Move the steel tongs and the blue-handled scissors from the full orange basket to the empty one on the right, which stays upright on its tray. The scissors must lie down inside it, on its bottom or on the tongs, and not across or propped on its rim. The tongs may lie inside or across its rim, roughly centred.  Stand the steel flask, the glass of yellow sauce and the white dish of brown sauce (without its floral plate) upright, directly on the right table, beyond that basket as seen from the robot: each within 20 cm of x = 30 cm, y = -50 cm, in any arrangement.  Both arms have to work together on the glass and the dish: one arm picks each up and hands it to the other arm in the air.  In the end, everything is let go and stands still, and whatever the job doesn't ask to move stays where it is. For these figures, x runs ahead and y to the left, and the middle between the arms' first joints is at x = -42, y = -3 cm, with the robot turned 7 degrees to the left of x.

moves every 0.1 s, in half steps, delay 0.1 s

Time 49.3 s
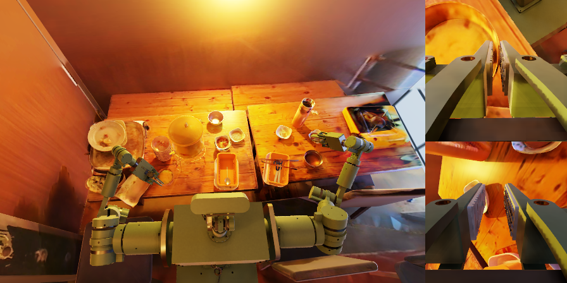C561 R655805428468575558552565445020e649779323 L428826360545588483452508412006e374784311

R391482450509464481509 L500500500500500500495
R388482451509462481509 L500500500500500500504
R388482451508462483508 L503486497
R391482450508464483500 L505470494
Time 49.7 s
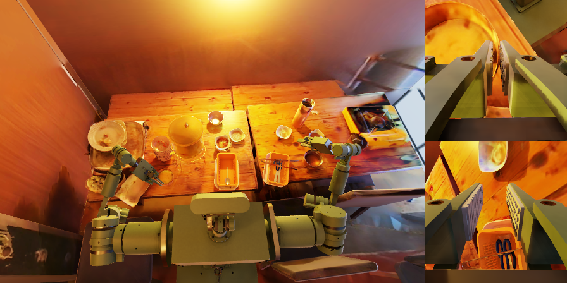C561 R631801417463576553573559466026e644785319 L428826360545588483452507412006e375784311

R391482450508464483500 L521448486500502500500
R389482449509462481500 L535432477500504500500
R388482451509462481500 L557430471501506499500
R388482451508464483500 L574432467501506499500
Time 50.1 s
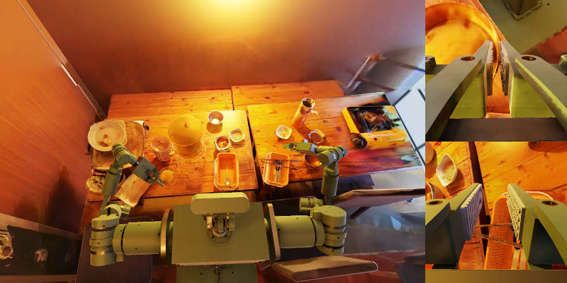C561 R607797406460579547587549492027e639787319 L434814355544588482451507413006e378782316

R391480450508464483500 L585440470501506499500
R391480450509462481500 L594446475503506500500
R389478452511462483500 L603458483503506500500
R389478452509462484500 L609468492500506500500
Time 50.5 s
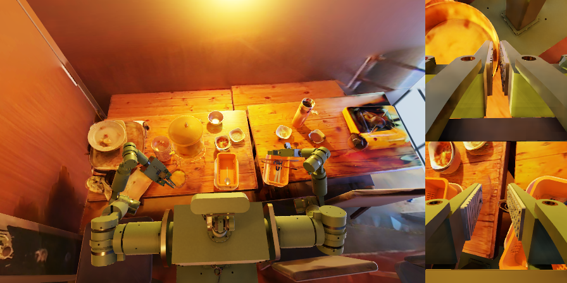C561 R583793395458581541591536520027e632786324 L453802349544588481448507415006e389781324

R389480449508464483500 L612478500e592486536
R389480449509464481500 L615482505501504499500e592484530
R389478452511462483500 L618486511
R389478452509462484500 L617492515500504500500
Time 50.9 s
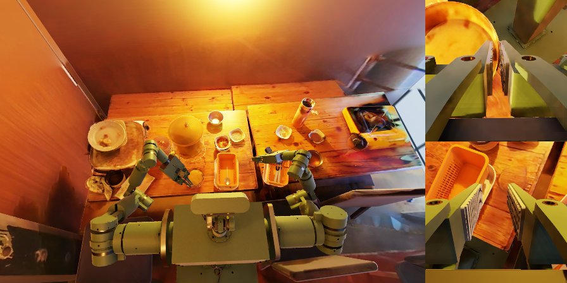C561 R559789384459585534586522547027e620781333 L477798350543588480445508417006e407777332

R393480453508464483500e418466539 L617494515
R398480454508466483500e415464533 L615494517
R427484467505476488500 L611496516500502500500
R455490481504486493500 L607496514
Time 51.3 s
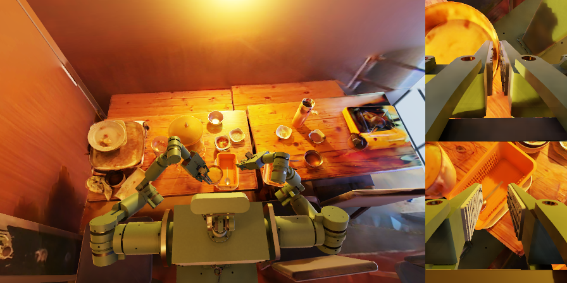C561 R538785374462588529573509568027e606774340 L503797353543588479444507417006e422770336

R478496491503494497500 L577496511500504500500
R494500497 L547496508
L521498503
L504498501
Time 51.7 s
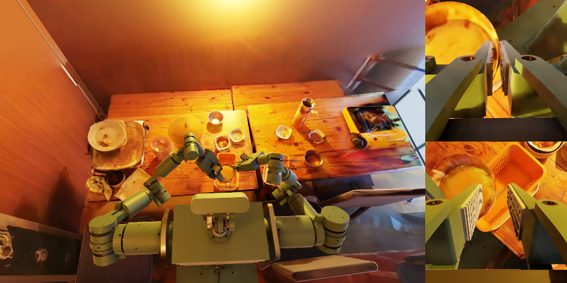C561 R534784373462588529570507571027e602772341 L517796355543588478443507418006e432764338

hold
hold
R499506501500500500505
R494514503500500500505
R492526506
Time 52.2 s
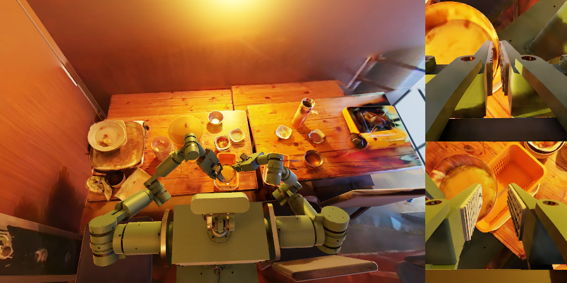C561 R533785373462588529570507571028e602773341 L517796356543588478443507418006e432764339

R489534509
R489534509
R489532509
R490528507
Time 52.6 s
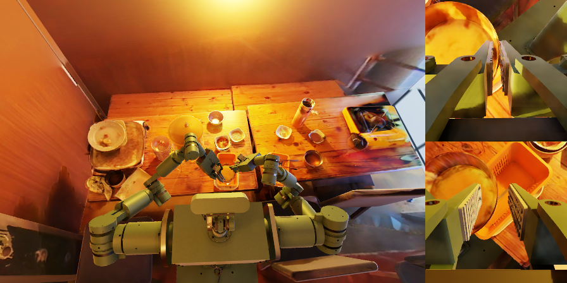C561 R531791375462588529570507571029e605776339 L517796356543588478443507418006e432764339

R492526506e517502499 Le489496506
R495518506e519496504 Le488496508
R499512504
R499506501499500499494
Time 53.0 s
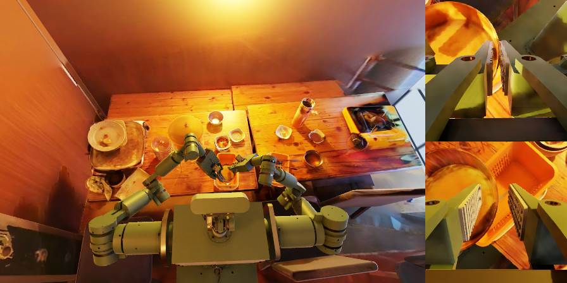C561 R529796376462588529570507571029e607777338 L517796356543588478442507419006e431763339

R500502500499500499494
R500498500500500500494
R500500500500500500488
R500500500500500500488
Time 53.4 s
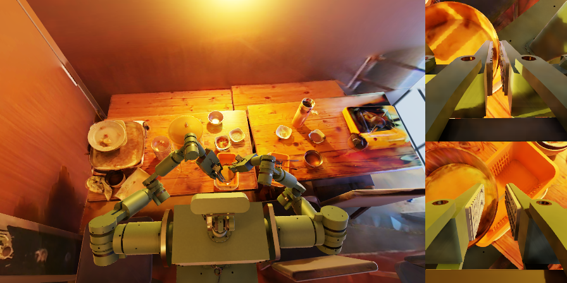C561 R529796376463588528570507571021e607777338 L517796356543588478443507418006e431763340

R500500500500500500490
R500500500500500500495
R500500500500500500495
R500500500500500500495
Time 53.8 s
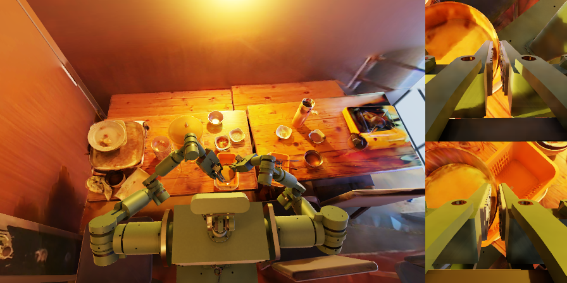C561 R529796376463588528570507571007e607777338 L517796356543588478443507418006e431763340

R500500500500500500495
R500500500500500500504 L500500500500500500524
L500500500500500500524
L500500500500500500520
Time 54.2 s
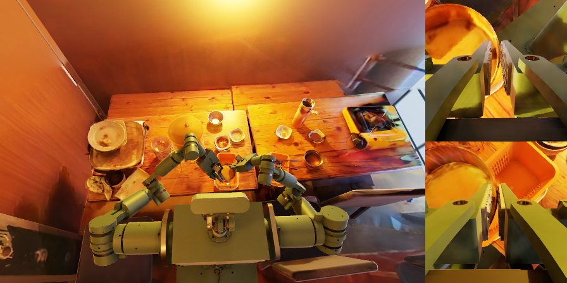C561 R529797376463588528570507571006e607777338 L517796356543588478443507418016e431763340

L500500500500500500506
hold
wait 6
L496492502
L492484503
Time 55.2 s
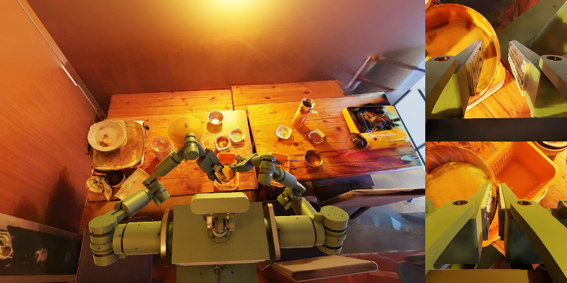C561 R529797376463588528570507571006e607777338 L517796356543588478443507418028e431763340

L485466508
L478452512
R514498508500502500500e521494506 L471452508
R530496514500506500500e530494506 L466458501
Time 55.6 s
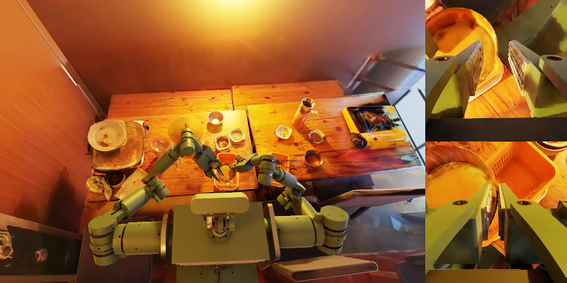C561 R530796376463588528570507571006e608777338 L513788357543588478443507418028e430759342

R563494529500516500500 L461468492
R589492539500522500500 L457474485
R604490544500524500500 L457480482
R608490545500524500500 L458484480
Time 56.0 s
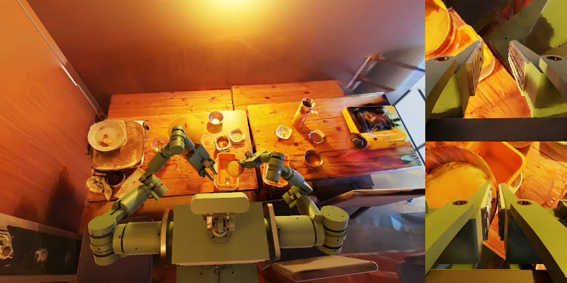C561 R545795383467588533578507562006e617776338 L504781355543588478443507418028e427759343

R608492545500526500500 L470488486
R609496547500526500500 L481492491
R609500547500528500500 L490498496
R611502545500528500500
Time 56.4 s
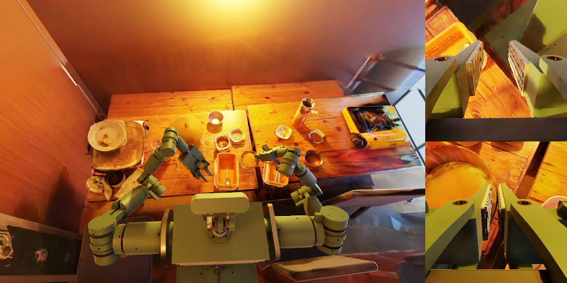C561 R568794393473588538589507545006e629776336 L498779352543588478443507418028e424760343

R609506544500528500500
R609508547501528499500
R611510545501528499500
R609510544500530500500
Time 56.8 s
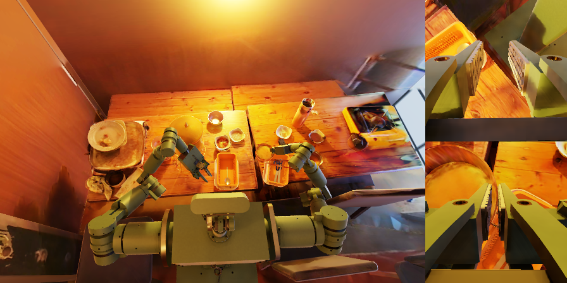C561 R591795403482588544596507525006e639776332 L498779352543588478443507418028e424760343

R609510544500530500500
R611510545500530500500
R611512545500528500500
R609510544500528500500
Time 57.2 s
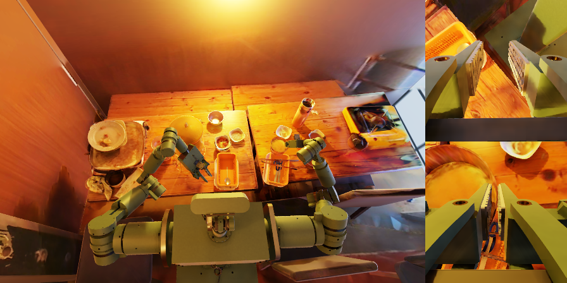C561 R615797413492588547600507503006e647775328 L498779352543588478443507418028e424760343

R606512541499528499500
R601516541499526499500
R589522536500522500500
R580530531500518500500
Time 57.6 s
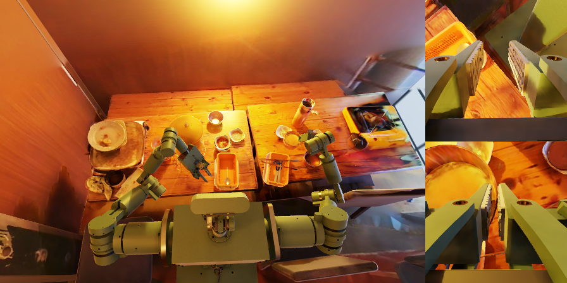C561 R637800422502588547598507483006e652772327 L498779352543588478443507418028e424760343

R566542526500512500500
R556548522500508500500
R546556515e520500478
R537560513e522500477
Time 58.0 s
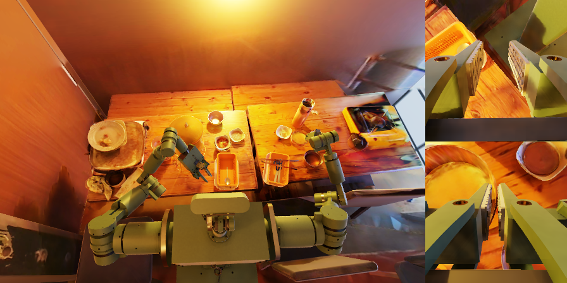C561 R650809428505588547597507475006e655773324 L498779352543588478443507418028e424760343

R537560510
R532560510
R521548506
R511538502
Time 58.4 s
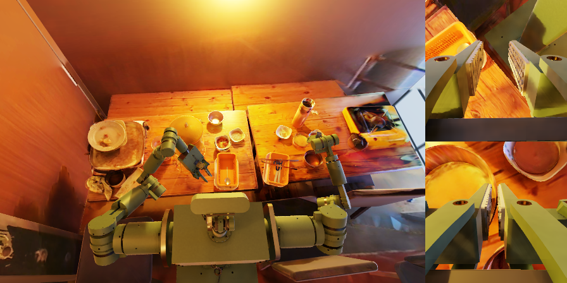C561 R657822431506588547597507475006e657773320 L498779352543588478443507418028e424760343

R506524500e514494491
R501514499e518488492
R504504498499500499523
R501500499500500500523
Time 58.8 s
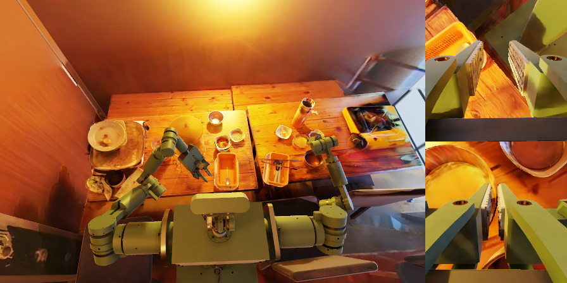C561 R658826431506588547597507475008e659773319 L498779352543588478443507418028e424760343

R500500500500500500520
R500502500500500500506
hold
hold
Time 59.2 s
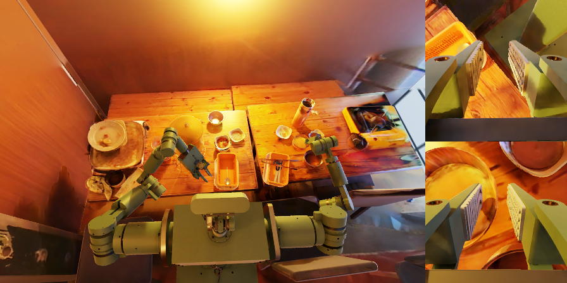C561 R658826431506588547597507475027e659773319 L498779352543588478443507418028e424760343

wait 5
R500492497
R500484492
R499468483
R498456476
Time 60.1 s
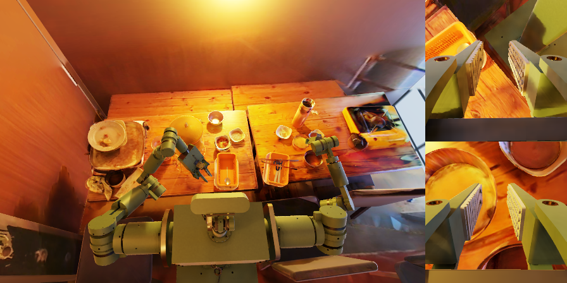C561 R658824429506588547597507475027e660772318 L498779352543588478443507418028e424760343

R496448469
R497442465e528480488
R497440459e529480486
R498438455
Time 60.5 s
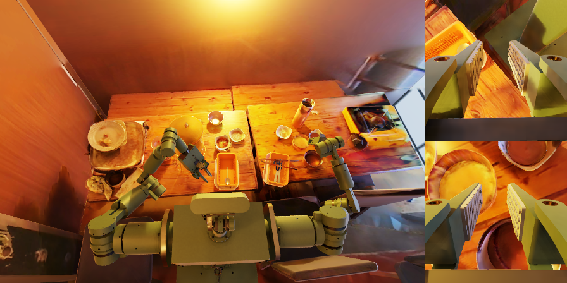C561 R657812422506588547597507475027e665770316 L498779352543588478443507418028e424760343

R497440456
R497442459
R499460472
R499474483
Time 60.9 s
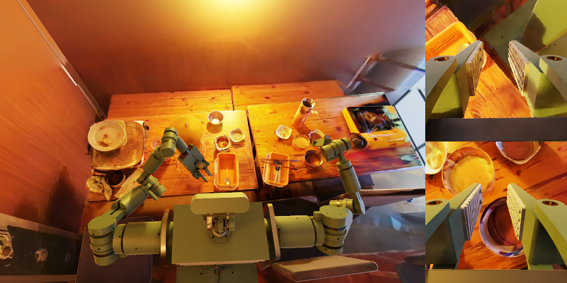C561 R657800413506588547597507475027e668767314 L498779352543588478443507418028e424760343

R498488493
hold
hold
hold
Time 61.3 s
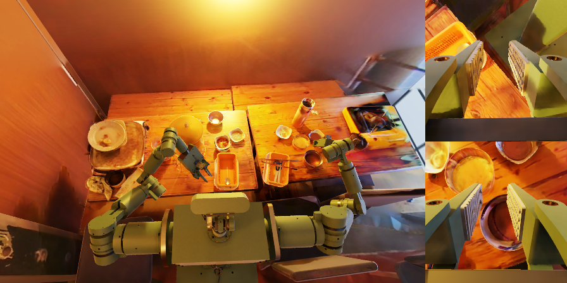C561 R656798411506588547597507475027e669766314 L498779352543588478443507418028e424760343

hold
hold
hold
hold
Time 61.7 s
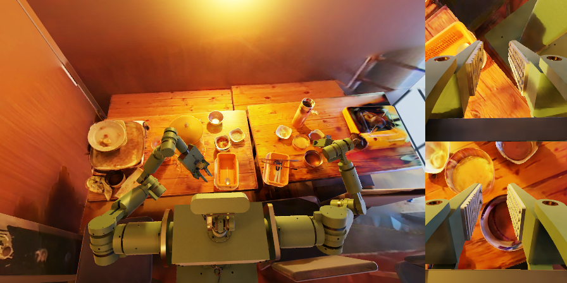C561 R656798411506588547597507475027e669766314 L498779352543588478443507418028e424760343

hold
hold
hold
hold
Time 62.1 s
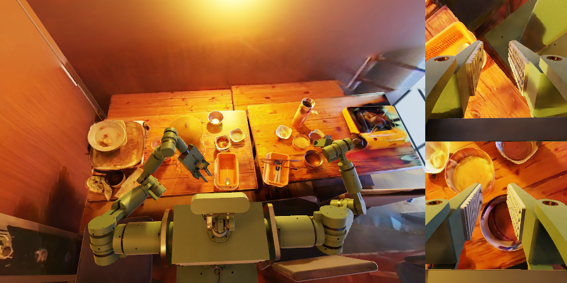C561 R656798411506588547597507475027e669766314 L498779352543588478443507418028e424760343

hold
hold
hold
hold
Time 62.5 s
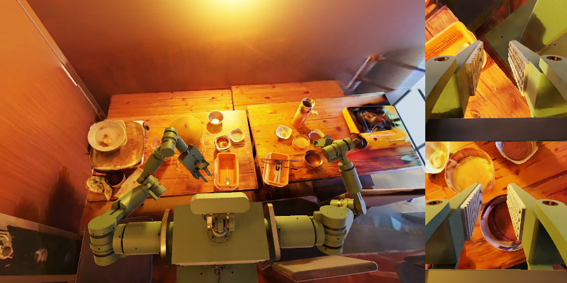C561 R656798411506588547597507475027e669766314 L498779352543588478443507418028e424760343

done
